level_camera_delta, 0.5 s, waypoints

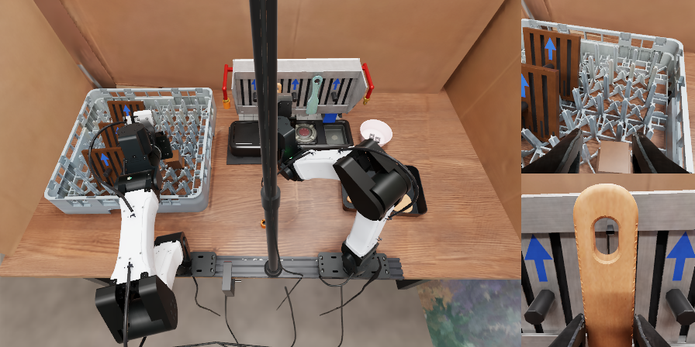R 44 626 628, -1 2 100, 100 2 1, 26. L -304 619 499, -19 42 89, 98 0 21, 30. Camera 880, 0 86 52, 100 1 0

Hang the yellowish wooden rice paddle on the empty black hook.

R500501507500500500474 L501500500500500500499
